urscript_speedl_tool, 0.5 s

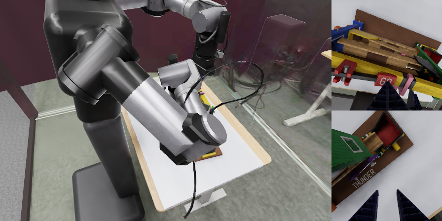R 89 650 534, 25 97 1, -38 11 -92, 29. L 147 539 679, 1 100 0, 60 -1 -80, 0. Camera 821, 0 72 69, 100 0 0

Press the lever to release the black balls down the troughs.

speedl(in_tool([0.000, 0.000, 0.000, 0.00, 0.00, 0.00]), a=5) # right
rq_move(181) # right
speedl(in_tool([0.003, 0.003, -0.007, 0.00, 0.01, 0.00]), a=5) # left
rq_move(255) # left
